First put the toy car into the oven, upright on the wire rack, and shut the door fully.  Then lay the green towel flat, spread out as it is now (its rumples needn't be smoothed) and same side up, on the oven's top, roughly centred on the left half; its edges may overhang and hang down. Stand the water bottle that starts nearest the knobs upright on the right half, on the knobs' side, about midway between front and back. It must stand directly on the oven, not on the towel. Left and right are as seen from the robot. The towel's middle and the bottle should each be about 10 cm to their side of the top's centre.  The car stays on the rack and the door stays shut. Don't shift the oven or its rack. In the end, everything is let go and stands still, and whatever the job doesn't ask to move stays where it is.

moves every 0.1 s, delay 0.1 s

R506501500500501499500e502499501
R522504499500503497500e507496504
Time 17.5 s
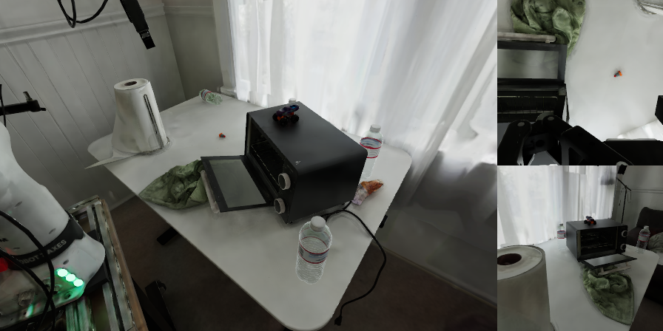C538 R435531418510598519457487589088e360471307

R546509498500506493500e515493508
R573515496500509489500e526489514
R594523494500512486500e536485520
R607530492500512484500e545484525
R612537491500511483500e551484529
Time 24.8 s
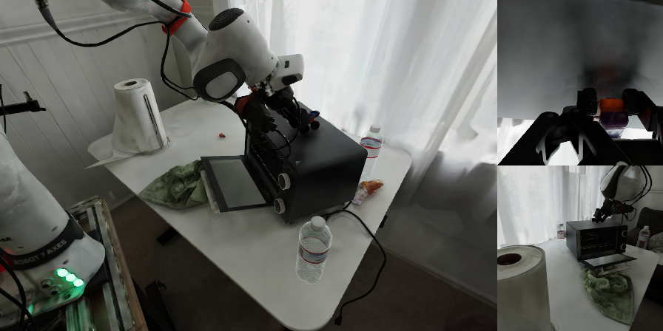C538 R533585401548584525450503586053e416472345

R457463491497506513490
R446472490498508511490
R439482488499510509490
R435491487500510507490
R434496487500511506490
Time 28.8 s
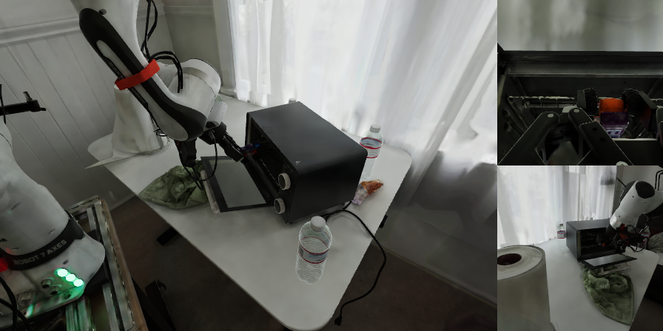C538 R490611401554582519465501594053e415471342

R501497498
R500497499
R500497499
R500497499
R500497499
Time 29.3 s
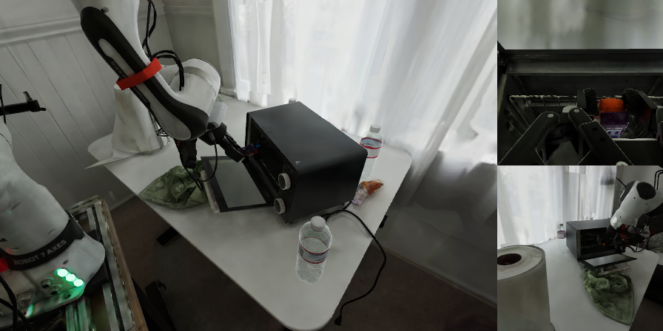C538 R491611400555581520466500594053e415471342

R499497499
R499498499
hold
R498500499
R498500499
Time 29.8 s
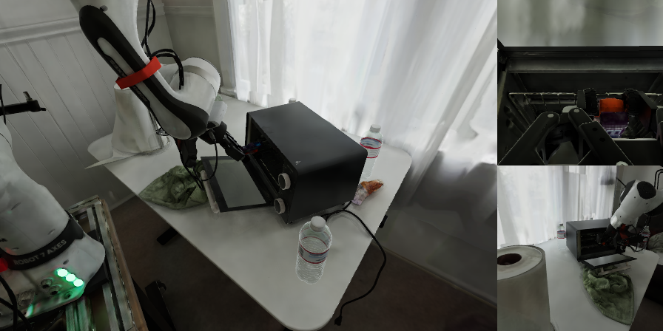C538 R491610401555581520466500594053e414470342

R498501499
R498501499
R498500499
hold
hold
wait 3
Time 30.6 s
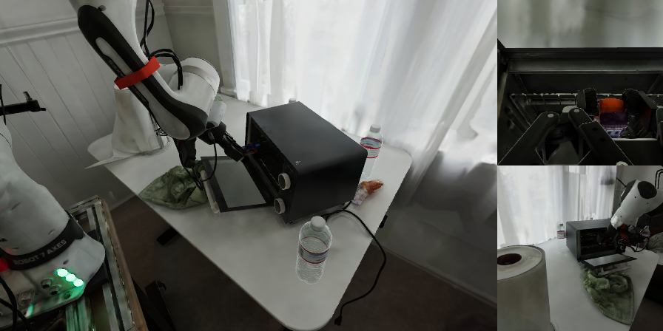C538 R491610400555581520466500594053e415471342

hold
R514502505
R527503510
R540505515
R545509517
R536514515
R532518514498498503490
R528519513499498504490
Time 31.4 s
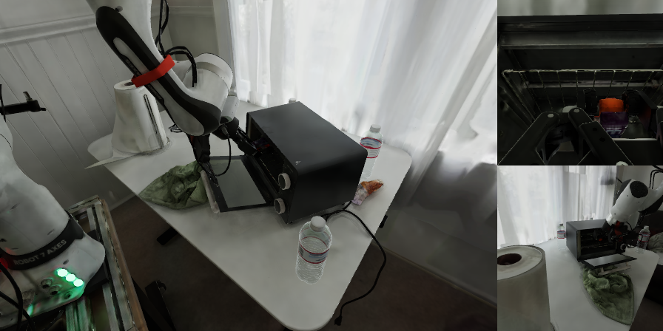C538 R503608404558579520467500594053e419473345

R526518512499498504490
R523517510499498504490
R520517509499498504490
R517517508499498504490
R515516507499498504490
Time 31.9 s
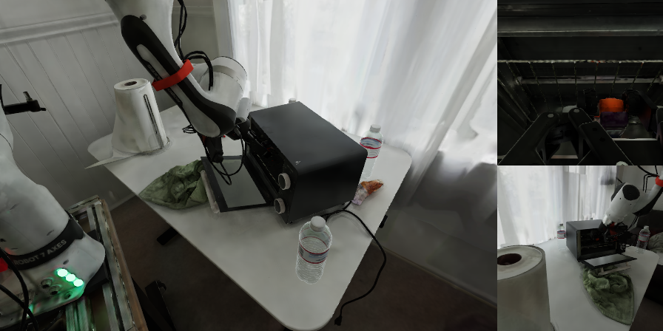C538 R509611407558579520467500594053e424477348

R513515507499498503490
R510516505499498503490
R507518504499498503490
R505517504499498503490
R504515504499498503490
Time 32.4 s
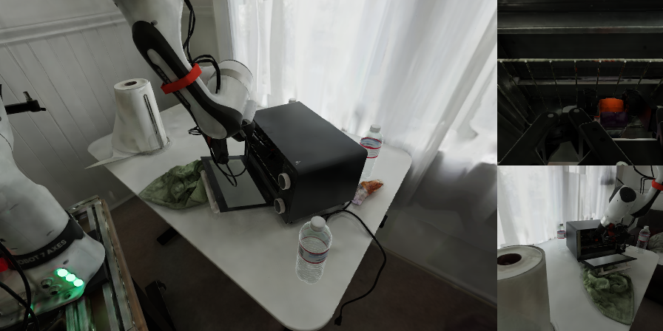C538 R512614407557580519467501594053e427478350

R504512505500498503490
R504510505500498503490
R504509505500498502490
R503509505500498502490
R503509504500498502490
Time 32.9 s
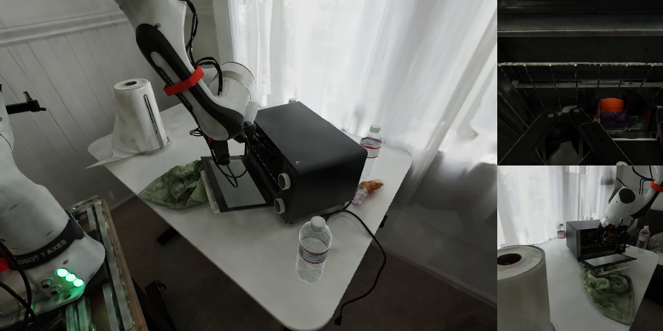C538 R512615408557580520467500594053e428480350

R502507503
R502504502
hold
hold
R499498500
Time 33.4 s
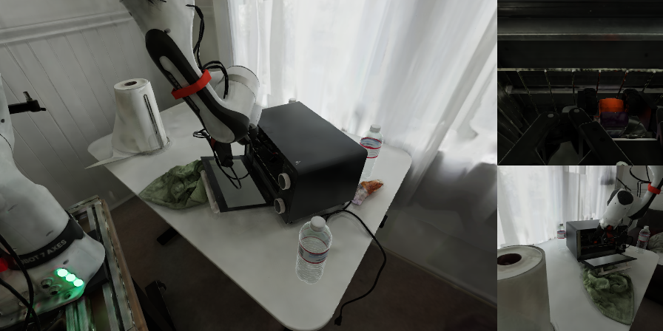C538 R513617409555581520465500594053e430481351

R498498499
R499498499
R499498499
R499498499
R499498499
R499498499
R499498499
R499498499
R499498499
R499498499
R499498498
R498499498
R498500498
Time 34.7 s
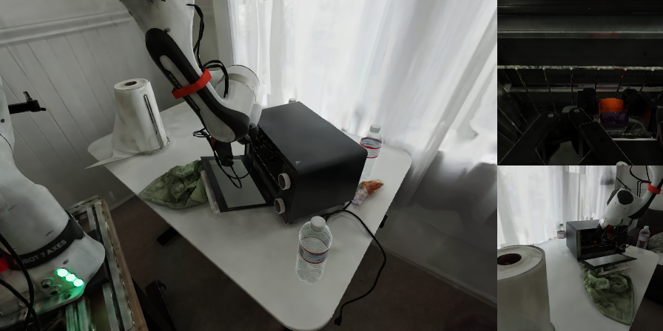C538 R513617409555581521465500594053e430481351

hold
hold
hold
hold
hold
R501500500499500500522
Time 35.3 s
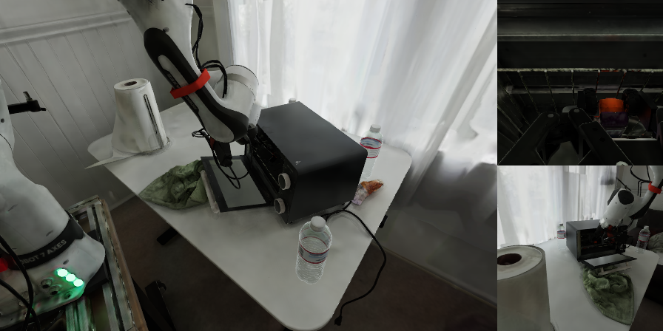C538 R512617408555581520465500594053e430481351

R501500500499500500522
R501500500499500500522
R501500500499500500515
R501500500499500500506
hold
